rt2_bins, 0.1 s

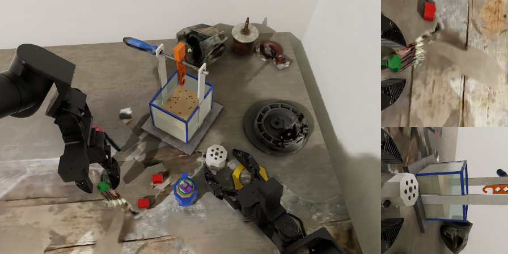R 490 33 31, 73 65 -19, 67 -74 0, 83. L 375 320 36, -32 -11 -94, -31 95 -1, 50. Camera 150 59 777, 50 8 -86, 15 -99 0

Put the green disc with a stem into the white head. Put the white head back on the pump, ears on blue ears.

0 129 129 128 128 128 128 51 127 128 126 128 128 128 135
